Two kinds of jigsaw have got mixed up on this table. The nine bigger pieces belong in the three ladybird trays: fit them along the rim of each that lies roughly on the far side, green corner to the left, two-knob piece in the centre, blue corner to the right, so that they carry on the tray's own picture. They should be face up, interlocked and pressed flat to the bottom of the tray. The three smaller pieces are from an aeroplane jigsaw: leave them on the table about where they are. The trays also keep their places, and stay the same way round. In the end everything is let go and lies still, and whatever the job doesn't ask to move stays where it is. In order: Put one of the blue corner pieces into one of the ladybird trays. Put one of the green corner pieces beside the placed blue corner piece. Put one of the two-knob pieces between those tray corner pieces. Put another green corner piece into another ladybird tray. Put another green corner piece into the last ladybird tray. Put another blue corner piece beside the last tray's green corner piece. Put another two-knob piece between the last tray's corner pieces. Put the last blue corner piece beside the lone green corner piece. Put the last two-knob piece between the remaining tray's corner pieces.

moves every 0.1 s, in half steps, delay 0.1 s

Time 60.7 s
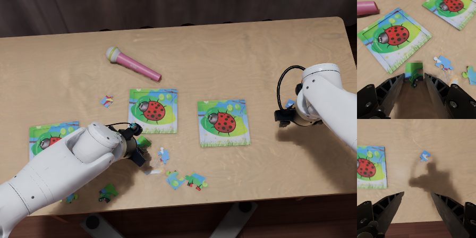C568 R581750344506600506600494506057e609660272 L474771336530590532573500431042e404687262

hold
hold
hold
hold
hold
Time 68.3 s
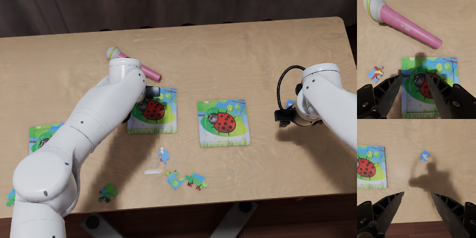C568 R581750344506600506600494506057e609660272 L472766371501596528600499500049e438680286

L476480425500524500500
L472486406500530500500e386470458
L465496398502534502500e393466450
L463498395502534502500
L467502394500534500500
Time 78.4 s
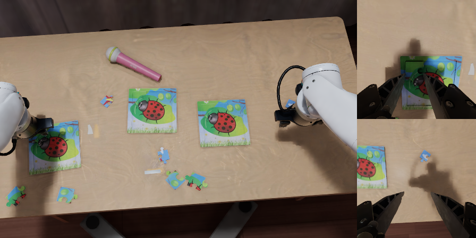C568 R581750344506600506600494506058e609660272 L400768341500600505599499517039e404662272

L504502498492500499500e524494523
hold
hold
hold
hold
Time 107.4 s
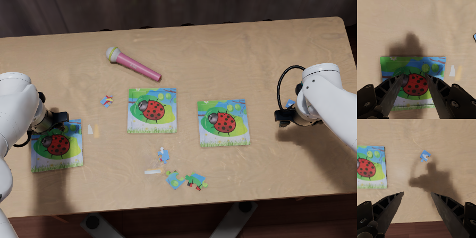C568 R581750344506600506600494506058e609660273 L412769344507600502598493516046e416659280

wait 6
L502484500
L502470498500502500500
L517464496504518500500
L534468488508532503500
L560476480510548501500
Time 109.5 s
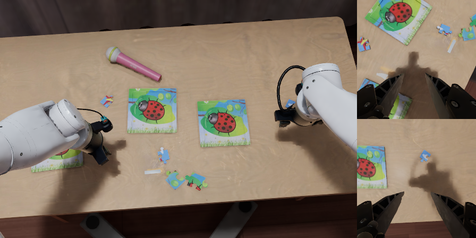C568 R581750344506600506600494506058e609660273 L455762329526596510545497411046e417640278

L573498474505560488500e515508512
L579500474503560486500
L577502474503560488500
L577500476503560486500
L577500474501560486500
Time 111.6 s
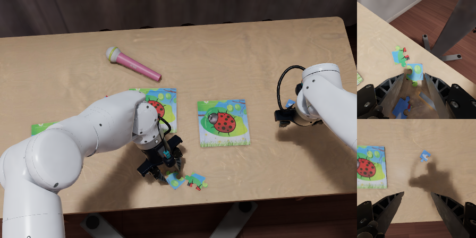C568 R581750344506600506600494506058e609660273 L498769313536585463429500430046e444659291

L500512500
L500510500
L500508500
L500506502
L500504500
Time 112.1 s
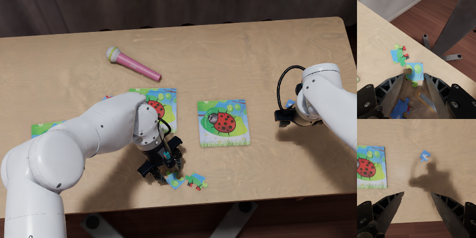C568 R581750344506600506600494506058e609660273 L498771313536585463429500430046e444661291

hold
L500502500
L500502500500502498490
L500502500500502498490
L498502500500500500494
hold
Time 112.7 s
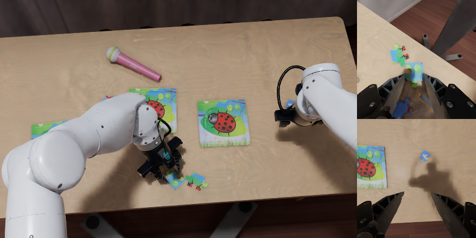C568 R581750344506600506600494506058e609660273 L498771313537585462428500430039e444661291

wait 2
L498500500500500500507
L500500500
L500500500
hold
L500482502502498500500
L500462504
L498454518502484500500
L499458530502470502500
L499470532502466502500
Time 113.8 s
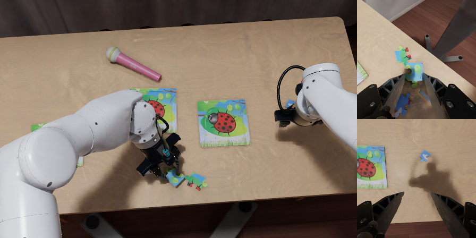C568 R581750344506600506600494506058e609660273 L497765316539586468437499422039e441656290

L501478532502466500500
L499484530502466500500
L499486532502466500500
L501490530500468500500
L501492528500470500500
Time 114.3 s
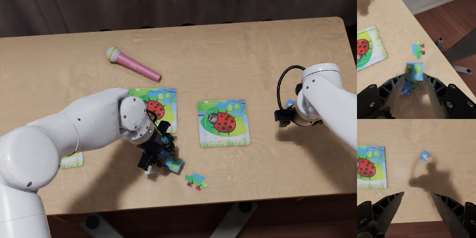C568 R581750344506600506600494506058e609660273 L497762323545587481462500408039e436652289

L501494526502472500500
L501494526502472500500
L501492526500472502500
L501492526500472502500
L503492526500472500500e483506494
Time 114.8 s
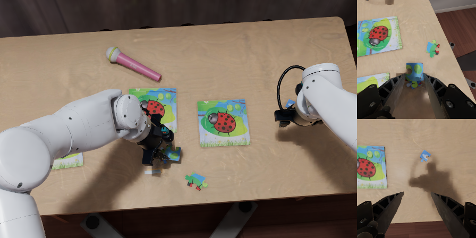C568 R581750344506600506600494506058e609660273 L496762330546589494488500401039e433652288

L501494524500474500500e481508494
L504496521500474498500
L506496521500474500500
L504496521500474500500
L504494521500476500500
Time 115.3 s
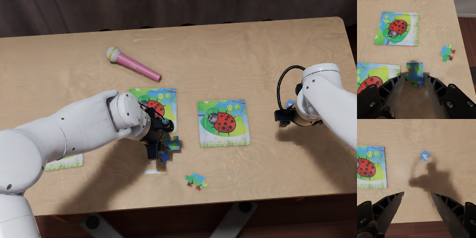C568 R581750344506600506600494506058e609660273 L495762336544590506512500401039e430653287

L502496520498476500500
L504496521498476500500
L504496521500476500500
L504496521500478500500
L504496519498478498500
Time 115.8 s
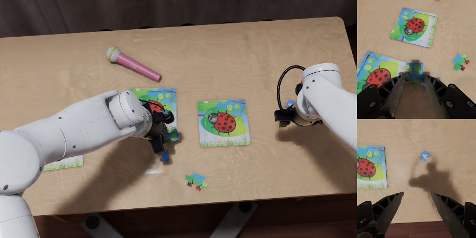C568 R581750344506600506600494506058e609660273 L494762342540590515534500406039e429654287

L504496521498476498500
L502496522500476500500
L504496521500478500500
L504496521498478500500
L504496521498478500500
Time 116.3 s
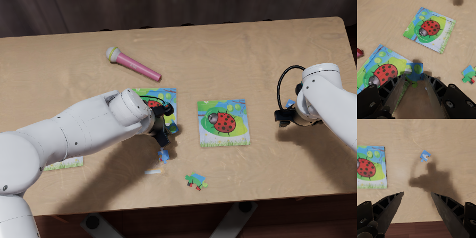C568 R581750344506600506600494506058e609660273 L493762347534591523555500417039e429656287

L506496521500480500500
L508496519500480498500
L508496519498478498500
L506496519498478500500
L506496519500480500500
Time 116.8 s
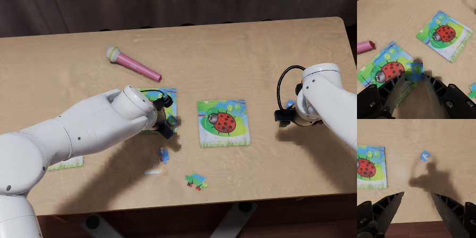C568 R581750344506600506600494506058e609660273 L493762352529592528569500428039e430658288

L508496519498480498500
L506498519498480498500
L506496521500480500500
L506498517498480500500
L510498519498480498500e510522501
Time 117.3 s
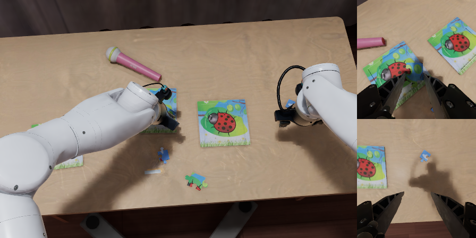C568 R581750344506600506600494506058e609660273 L492762357522592532582500442039e433661288

L508500521498478498500e510524501
L508502517498478498500
L508500519498480498500
L508500519498480498500
L506502521498478500500
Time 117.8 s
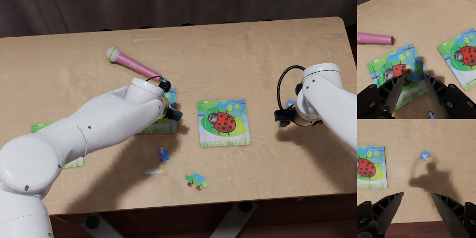C568 R581750344506600506600494506058e609660273 L492763362515593534591500459039e436665289

L508504519498478500500
L508504519500480498500
L508504519500480498500
L506506521498478498500
L508506521498478498500
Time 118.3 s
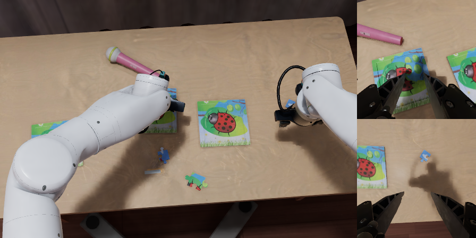C568 R581750344506600506600494506058e609660273 L491765366508593535598500478039e442669290

L506506521498478498500
L508506519498480498500
L508506519500480498500
L508508517500480498500
L507504511498488498500
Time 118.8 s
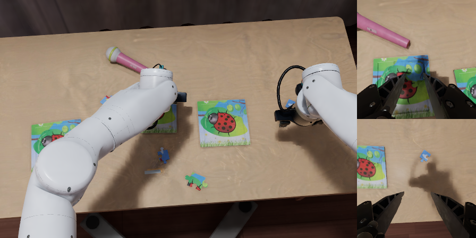C568 R581750344506600506600494506058e609660273 L490767371501594535600500497039e450673290

L508500503
L508496503
L508498501
L508498501
L508498499
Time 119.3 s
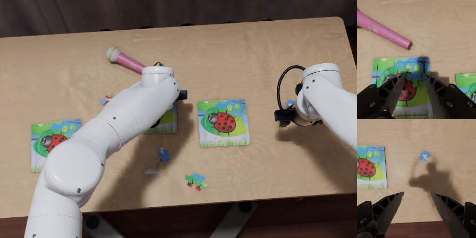C568 R581750344506600506600494506058e609660273 L491767372500594534600500500039e453675290

L506498501
hold
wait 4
L500504500
L500510498
L500512498
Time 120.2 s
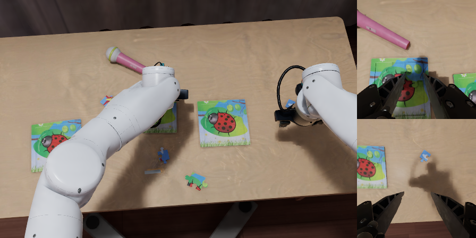C568 R581750344506600506600494506058e609660273 L492767372501594534600499500039e453675290

L498512500
L498506500
L498504498
hold
hold
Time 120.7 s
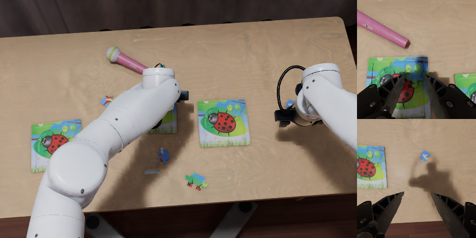C568 R581750344506600506600494506058e609660273 L492769372501594534600499500039e454676289

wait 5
L500500502
L502500504
L504500504
L506500505
L504500504
L502500504
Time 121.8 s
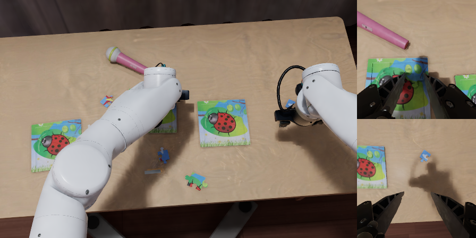C568 R581750344506600506600494506058e609660273 L492769373500594534600500500039e456676289

hold
hold
hold
hold
L502500500502500498514
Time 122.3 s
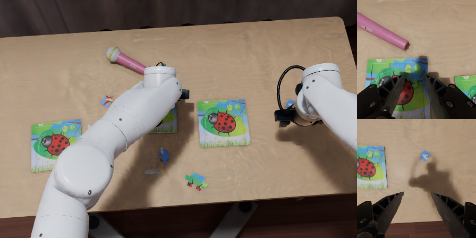C568 R581750344506600506600494506058e609660273 L492769373500594534600499500039e456677289

L500500500502500498506
hold
L498498504
hold
hold
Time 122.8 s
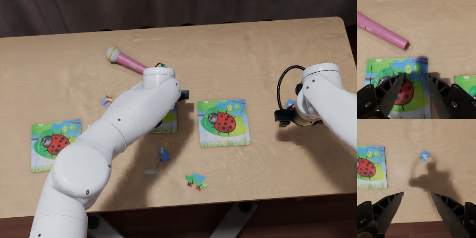C568 R581750344506600506600494506058e609660273 L492769373501594535600499500046e455676289

hold
hold
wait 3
L500484498500500500504
L500470496
L509466477502504500500
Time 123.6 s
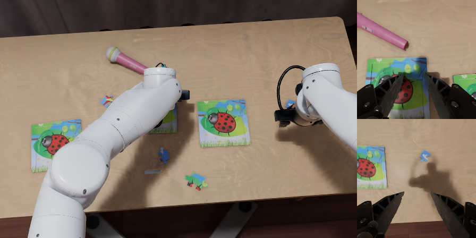C568 R581750344506600506600494506058e609660273 L493767373501594535600499500047e453675289

L515470455502508500500
L527480420502514500500
L531486401506518501500
L536496387506522499500
L532500387504520498500
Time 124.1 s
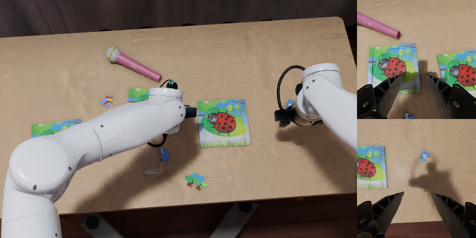C568 R581750344506600506600494506058e609660273 L499761357505592539599499490049e439668289

L532502387504520500500e457508487
L534502387506520501500e467514486
L539510383502518498500
L535516383502520498500
L532522385504520498500
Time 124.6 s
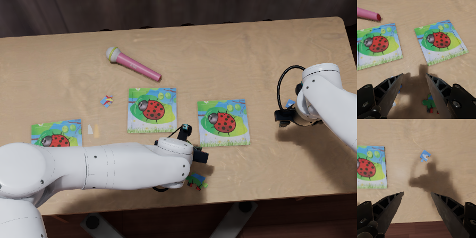C568 R581750344506600506600494506058e609660273 L508761329512589543596500473049e431669287

L533530383504518498500
L526526408502514500500
L520522430500512500500e507530495
L510510467500506500500e500520496
L502508482
